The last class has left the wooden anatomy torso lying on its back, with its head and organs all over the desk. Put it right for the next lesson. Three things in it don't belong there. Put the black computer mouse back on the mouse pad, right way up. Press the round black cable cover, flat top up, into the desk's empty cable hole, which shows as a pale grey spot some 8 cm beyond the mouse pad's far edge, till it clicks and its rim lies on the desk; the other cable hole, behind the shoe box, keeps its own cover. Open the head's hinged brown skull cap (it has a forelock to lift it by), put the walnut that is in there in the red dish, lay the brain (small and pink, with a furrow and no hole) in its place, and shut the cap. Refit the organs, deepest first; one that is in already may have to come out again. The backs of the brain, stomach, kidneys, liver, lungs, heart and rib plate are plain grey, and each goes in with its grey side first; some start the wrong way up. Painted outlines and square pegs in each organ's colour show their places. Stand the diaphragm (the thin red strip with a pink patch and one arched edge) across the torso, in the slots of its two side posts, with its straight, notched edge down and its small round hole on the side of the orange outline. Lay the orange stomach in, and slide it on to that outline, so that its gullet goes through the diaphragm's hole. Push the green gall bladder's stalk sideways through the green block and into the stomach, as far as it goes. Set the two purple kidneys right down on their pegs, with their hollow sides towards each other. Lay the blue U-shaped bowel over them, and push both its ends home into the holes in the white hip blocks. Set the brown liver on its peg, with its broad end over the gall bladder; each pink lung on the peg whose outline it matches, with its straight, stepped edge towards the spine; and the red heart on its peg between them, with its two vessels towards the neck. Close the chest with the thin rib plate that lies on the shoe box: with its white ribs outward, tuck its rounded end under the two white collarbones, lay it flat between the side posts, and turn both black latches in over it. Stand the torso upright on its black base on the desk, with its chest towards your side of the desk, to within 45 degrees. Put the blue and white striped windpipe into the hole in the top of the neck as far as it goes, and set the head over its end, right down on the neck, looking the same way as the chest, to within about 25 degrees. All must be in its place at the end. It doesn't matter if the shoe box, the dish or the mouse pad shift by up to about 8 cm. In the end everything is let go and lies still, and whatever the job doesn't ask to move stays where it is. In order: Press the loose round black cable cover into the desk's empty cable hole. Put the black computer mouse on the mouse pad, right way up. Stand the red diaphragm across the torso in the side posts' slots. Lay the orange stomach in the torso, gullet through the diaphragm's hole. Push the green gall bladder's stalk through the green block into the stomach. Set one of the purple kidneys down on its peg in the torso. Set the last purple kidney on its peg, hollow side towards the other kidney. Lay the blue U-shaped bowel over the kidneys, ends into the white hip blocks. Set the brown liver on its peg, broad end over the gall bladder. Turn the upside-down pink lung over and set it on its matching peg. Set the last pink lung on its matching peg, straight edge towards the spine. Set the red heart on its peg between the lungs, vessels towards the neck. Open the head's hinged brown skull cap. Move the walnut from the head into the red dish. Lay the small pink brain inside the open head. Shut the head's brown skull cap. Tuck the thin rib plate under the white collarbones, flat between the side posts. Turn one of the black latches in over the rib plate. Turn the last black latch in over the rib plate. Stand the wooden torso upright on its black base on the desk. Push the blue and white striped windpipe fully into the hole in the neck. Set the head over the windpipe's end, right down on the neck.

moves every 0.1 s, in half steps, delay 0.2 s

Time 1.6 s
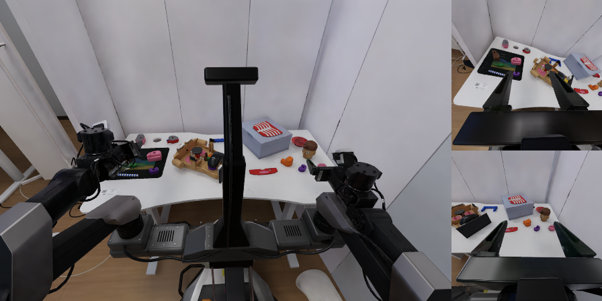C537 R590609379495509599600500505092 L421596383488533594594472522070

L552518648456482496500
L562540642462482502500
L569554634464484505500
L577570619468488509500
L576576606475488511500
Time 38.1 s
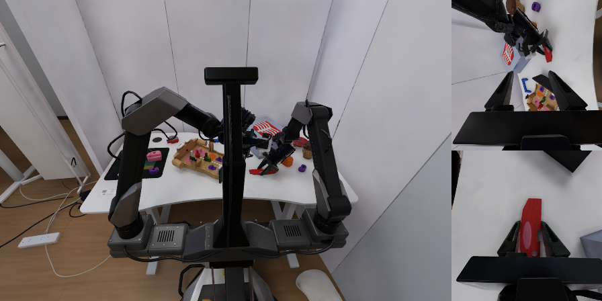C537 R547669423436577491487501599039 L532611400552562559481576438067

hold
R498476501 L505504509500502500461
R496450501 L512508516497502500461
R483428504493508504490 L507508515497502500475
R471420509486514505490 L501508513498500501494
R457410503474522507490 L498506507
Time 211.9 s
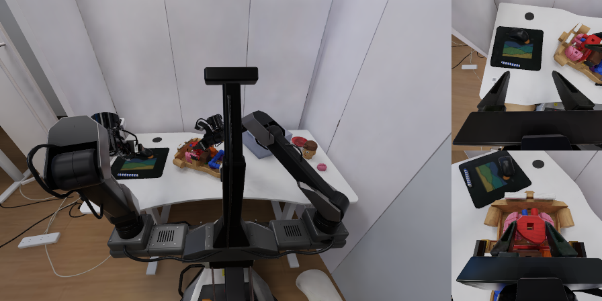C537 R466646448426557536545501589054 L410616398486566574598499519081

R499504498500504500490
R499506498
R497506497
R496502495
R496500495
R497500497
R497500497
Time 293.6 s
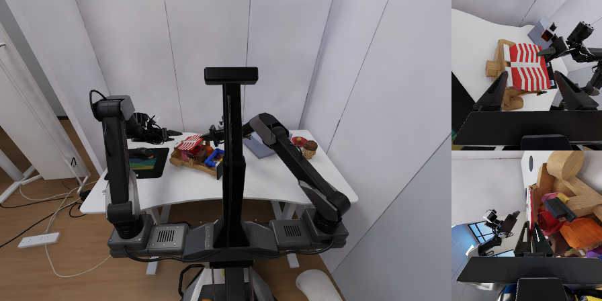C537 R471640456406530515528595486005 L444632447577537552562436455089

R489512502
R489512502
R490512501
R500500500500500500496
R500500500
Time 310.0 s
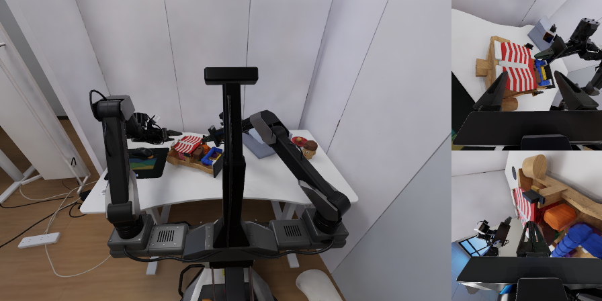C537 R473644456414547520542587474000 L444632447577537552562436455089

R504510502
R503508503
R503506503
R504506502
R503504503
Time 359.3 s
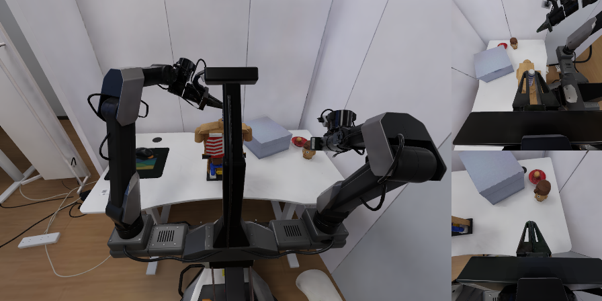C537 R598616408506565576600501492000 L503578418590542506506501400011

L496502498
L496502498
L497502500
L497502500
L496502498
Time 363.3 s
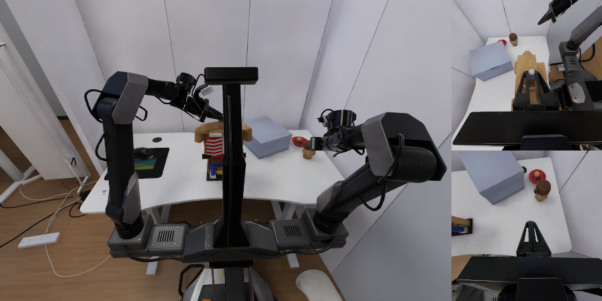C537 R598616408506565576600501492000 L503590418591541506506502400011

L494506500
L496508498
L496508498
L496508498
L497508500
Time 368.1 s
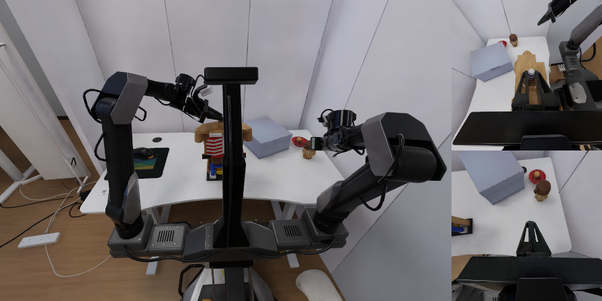C537 R598616408506565576600501492000 L502591418591541506506503400018

L503492503
L503492503
L501476502
L501458502
L501444502
L504442502
L504460499
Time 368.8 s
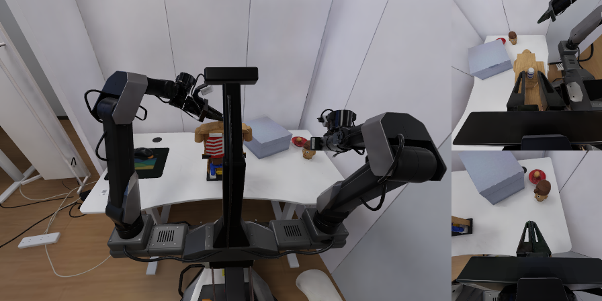C537 R598616408506565576600501492000 L502589418590543506506501400023

L504478499
L503490497
L503490497
L503490497
L503490497
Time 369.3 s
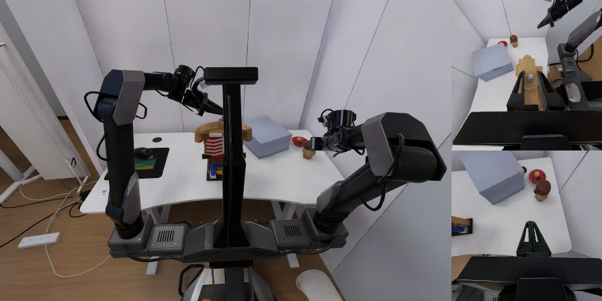C537 R598616408506565576600501492000 L502583418591542506506502400023

L502492499
L502494499
L500496500
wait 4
R512500529500506500540
R523498557502512499540
R535506583502520499540
R542512596502522499540
R541524602502522499539
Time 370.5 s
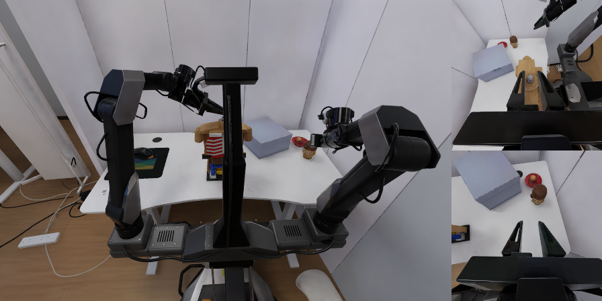C537 R601616415511563577599500486036 L502583418591542506506502400023

R542532604503524497524
R539546599503524497509
R536554596504522499500
R534564587503522500500
R534570582504522499500
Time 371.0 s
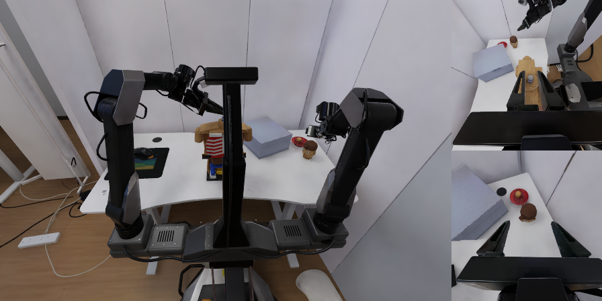C537 R612622439529560575593499465082 L502583418591542506506502400023

R525566566503516497500
R518562548502514499500
R510550533503510500500
R508540527503506500500
R505534514
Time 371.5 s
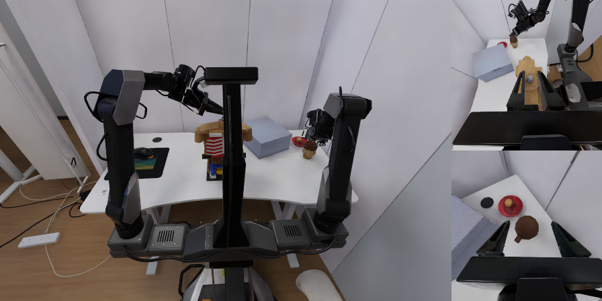C537 R619637454541557571587499450082 L502583418591542506506502400023

R502528509500504500500
R503522503
R498518501
R498514501
R499512498
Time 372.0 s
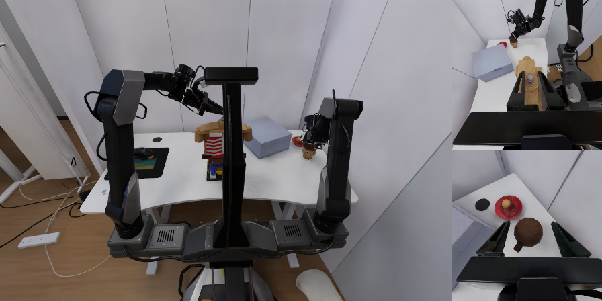C537 R621643457544556570585500447082 L502583418591542506506502400023

R499508498
R499506498
R498504501
R498504501
hold
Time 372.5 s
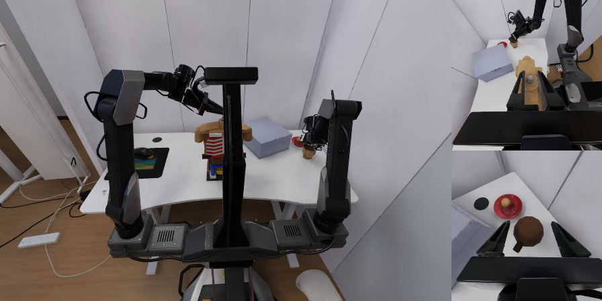C537 R621645457544556570585500447082 L502583418591542506506502400023

hold
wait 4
R496522498
R495540497500504500500
R495552494
R495548494
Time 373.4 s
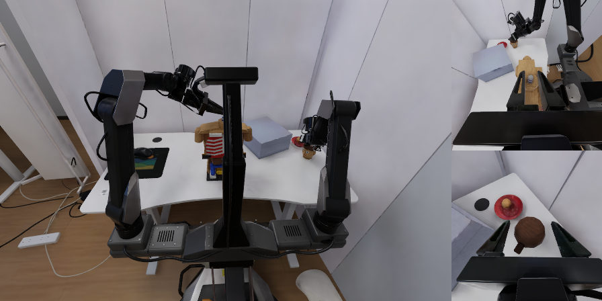C537 R620646458544555571584501446082 L502583418591542506506502400023

R499532498
R500526497
R500520497
R500518497
R500514497
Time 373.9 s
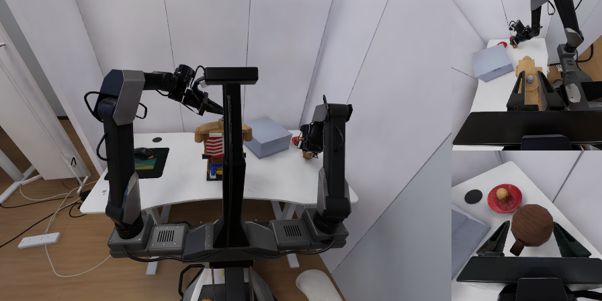C537 R620655457545556569584500446082 L502583418591542506506502400023

R500510497
R499506498
hold
R500500500500500500472
R500500500500500500472
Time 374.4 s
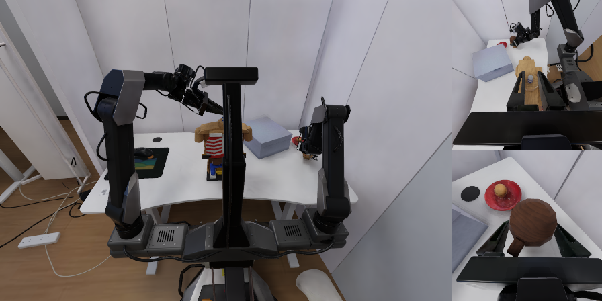C537 R620658457545556569584500446082 L502583418591542506506502400023

R500500500500500500484
R500500500500500500486
R500500500500500500486
R500500500500500500486
hold
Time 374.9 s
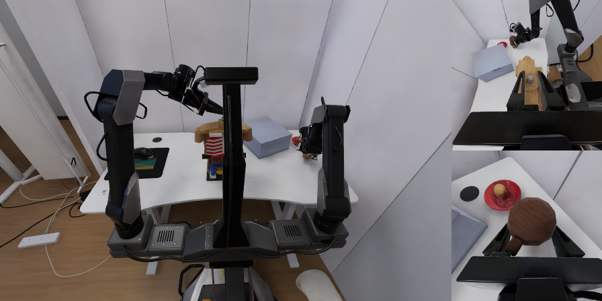C537 R620658457545556569584500445069 L502583418591542506506502400023

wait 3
R500474503 L468506496490490504500
R500450503 L432512492481480509500
R496424522503498500490 L394518488474466512500
R490402549507496499490 L376518489471456512500
R470386560507490499490 L368518485471450509500
R455380561507488499490 L368520482473446508500
R442386553507486499490 L370526478476442505500
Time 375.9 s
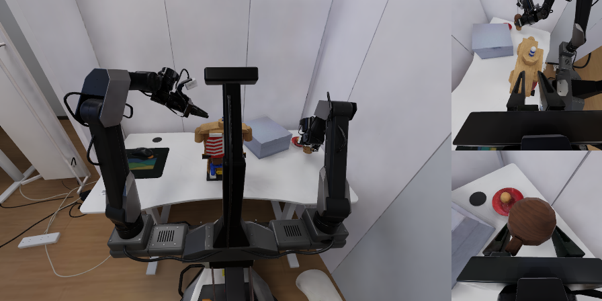C537 R618647460544560567585498447069 L483587416585550517528484406023

R439398543507484499490 L373528476478438506500
R431406534507484499490 L377534474484436506500
R424406529506482500490 L383538475490434506500
R411404522506478500490 L387546471494434511500
R404400517507478499490 L390548468496436514500
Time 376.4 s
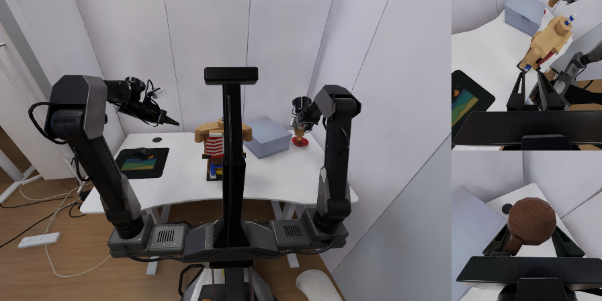C537 R603627469534560572591499458069 L454595411567560544570468436023

R396404508507476499490 L396548466500436518500
R394406503506476500490 L398550465501436523500
R394410494506476500490 L405546458503442524500
R394412488507474502490 L408544455505444524500
R394416478506472500490 L423534461507452523500
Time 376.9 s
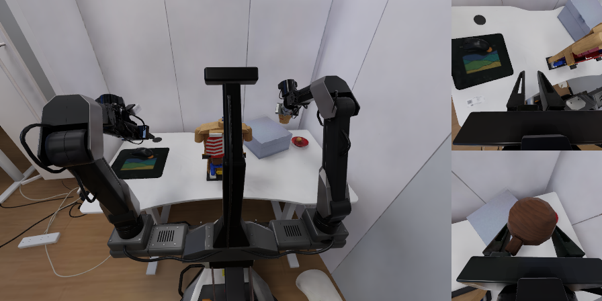C537 R579609471519560577597499476069 L427608405525569568597480484023

R393418471506474500490 L439528466504462520500
R393422463507474502490 L457518481506474516500
R395424459505472503490 L468514491506482513500
R399426450505472503490 L485510495504492507500
R399428448507470502490 L496506495
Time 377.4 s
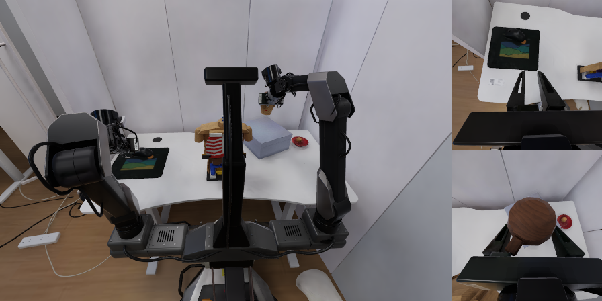C537 R552594464501560580600499499069 L411614399489566574599498517023

R401434438506470500490 L499504496
R405436434505472503490 L499504496
R407440427505470503490 L499504496
R410444424505470503490 L497504497
R415448418505468503490
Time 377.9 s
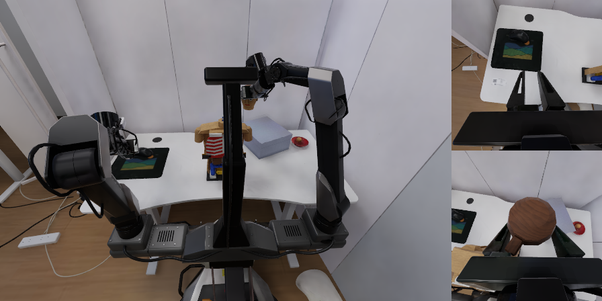C537 R528581449481559578597500524069 L410615398486565575598500518023

R417450413505468503490
R431456417505472503490
R440460425505476503490
R459472440505480503490
R466476452505484503490
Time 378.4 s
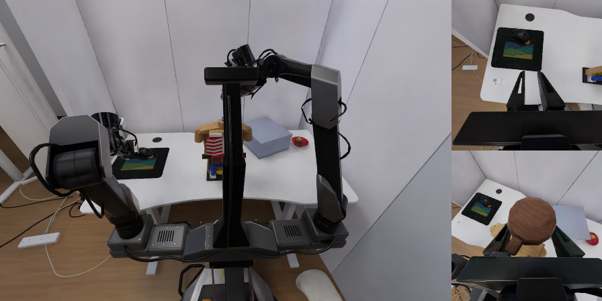C537 R508573429461558572588500548069 L410615398486565574598500519023

R481486466503490503490
R486494472503492503490
R497500487
R502502496
R504500502
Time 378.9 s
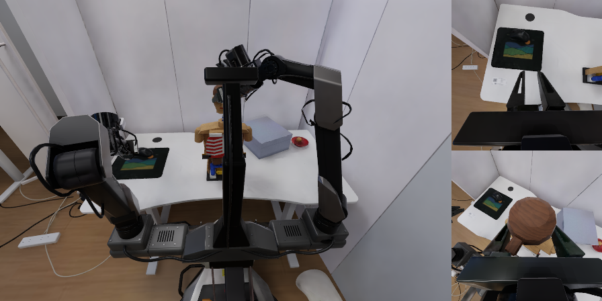C537 R500572420453557568582500557069 L410615398485565574598500519023

R504496502
R504492502
R504488502
R505486503
R505484503
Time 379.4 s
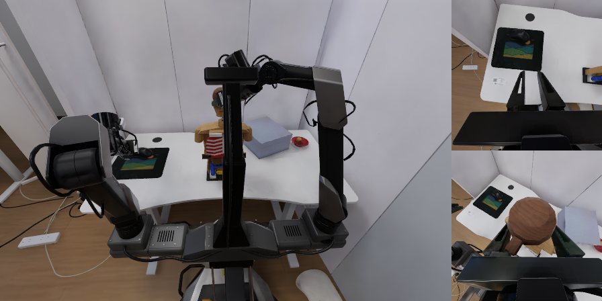C537 R500575419453557567582500557069 L410615398485565574598500519023

R504484502
R504486502
R504488502
R501492502
hold
hold
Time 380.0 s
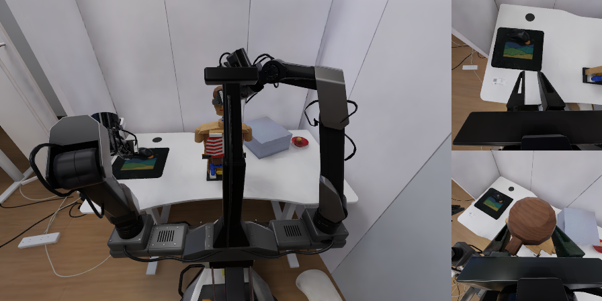C537 R501573419452556568582500557069 L410615398485565574598500519023

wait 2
R504506502500500497490
R505512503499502493490
R507512502499502493490
R505508503
R504506502
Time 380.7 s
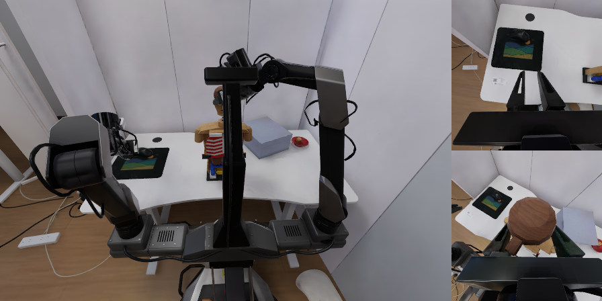C537 R501574419454557568582499557069 L410615398485565574598500519023

R503504500
hold
hold
hold
R502502499
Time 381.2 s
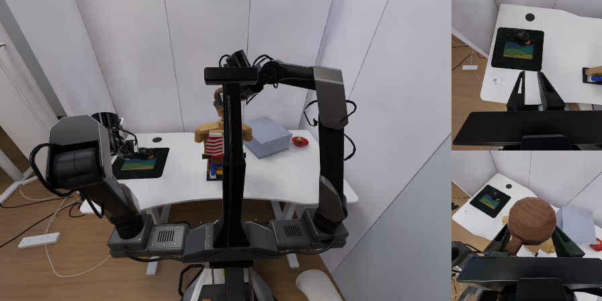C537 R502575420455557568582497557069 L410615398485565574598500519023

R500506500
R500510500
R500512500
R500512500
R500512500
R502514499
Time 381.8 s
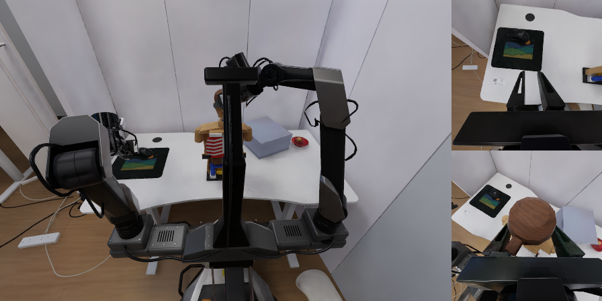C537 R502577420455557568582498557069 L410615398485565574598500519023

R503514500
R502512499
R500512500
R500514500
R501514502
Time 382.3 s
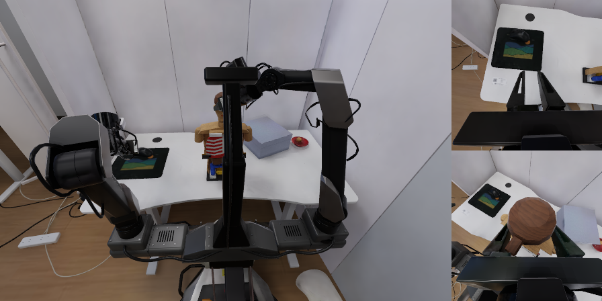C537 R502579420455557568582498557069 L410615398485565574598500519023

R503514500
R503512500
R503510500
R500508500
R500508500
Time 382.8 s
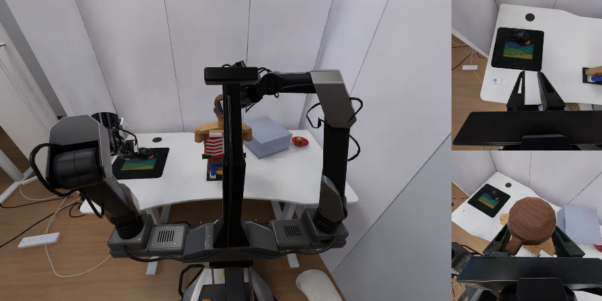C537 R502581420454556569582498557069 L410615398485565574598500519023

R500508500
R500510500
R500510500
R500508500
R502506499
R502506499
R500504500
R500504500
R500502500499500498520
R500502500499500498520
R500502500500500500514
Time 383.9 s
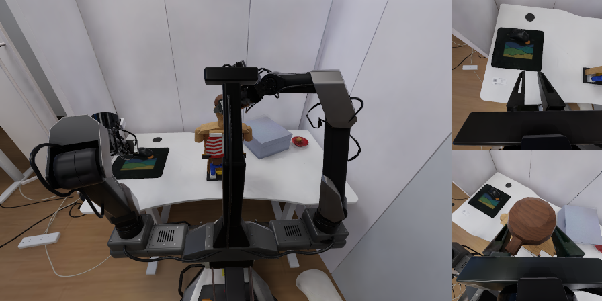C537 R502581420454556569582498557071 L410615398485565574598500519023

hold
hold
hold
hold
R510486484
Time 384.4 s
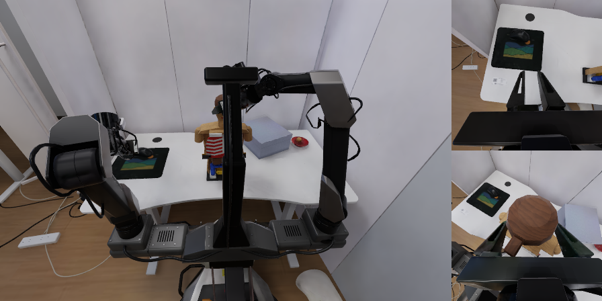C537 R502582420455557568582498557087 L410615398485565574598500519023

R519474467
R526464456
R526460456
R516476473
R505488490
hold
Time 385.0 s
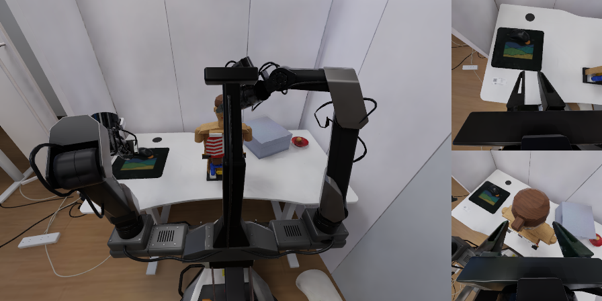C537 R507577413455557569582497557087 L410615398485565574598500519023

hold
hold
R499480496
R498458491
R509450486
R521456482
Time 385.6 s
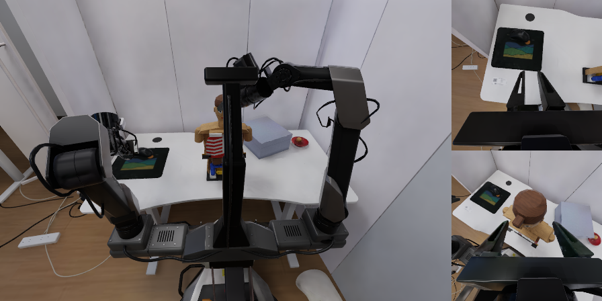C537 R507574412455557568582497557087 L410615398485565574598500519023

R537472478498502501500
R546476476
R553486475501506502500
R554496474500508500500
R552502471500508500500
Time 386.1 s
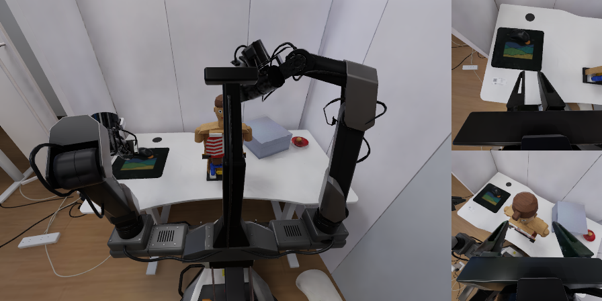C537 R514566407456557569583498555087 L410615398485565574598500519023

R553502472500508500500
R553500472500506500500
R551500474500508500500
R553500472500508500500
R551500474500506500500
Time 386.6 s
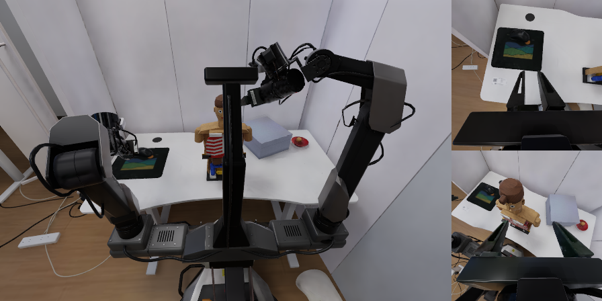C537 R527566401462557573588498548087 L410615398485565574598500519023

R532500482
R512500492
hold
hold
hold
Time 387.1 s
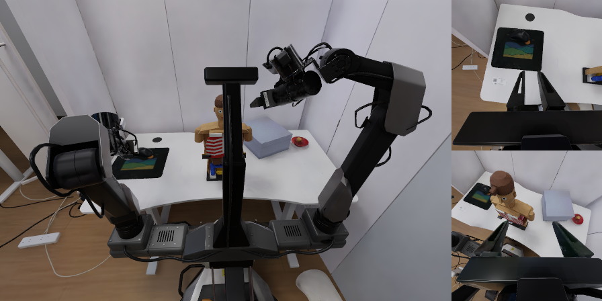C537 R535566398464557574590499544087 L410615398485565574598500519023

hold
hold
hold
hold
hold
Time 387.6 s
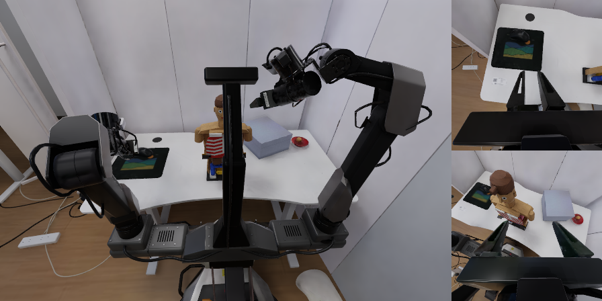C537 R535566397464557574590498545087 L410615398485565574598500519023

hold
hold
hold
hold
hold
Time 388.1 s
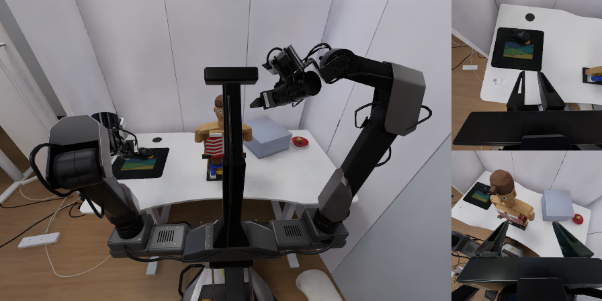C537 R535566397464557574590498545087 L410615398485565574598500519023

done
